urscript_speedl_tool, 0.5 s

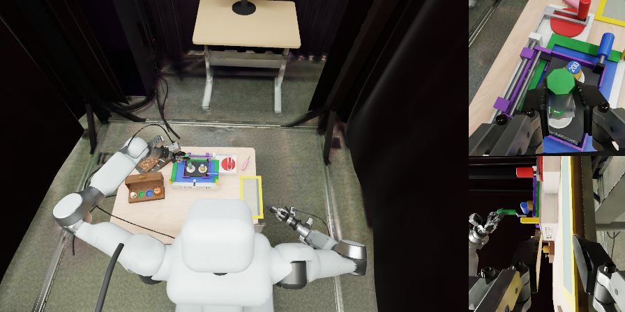R 214 1345 468, -81 1 58, 1 100 0, 30. L -222 1159 669, 62 74 27, 40 0 -92, 20. Camera 1366, 2 86 51, 100 -2 0

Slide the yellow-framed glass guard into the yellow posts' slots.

speedl(in_tool([-0.001, 0.027, 0.072, 0.01, 0.00, 0.00]), a=5) # right
rq_move(179) # right
speedl(in_tool([0.001, 0.000, 0.000, 0.00, 0.00, 0.00]), a=5) # left
rq_move(238) # left
